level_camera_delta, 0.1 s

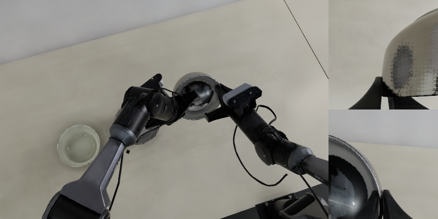R 152 722 318, -44 36 82, 89 3 46, 4. L 44 756 256, 41 90 18, 80 -45 40, 6. Camera 884, 0 94 33, 100 0 0

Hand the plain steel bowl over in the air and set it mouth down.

R499498501501500501496 L500499501501500500494
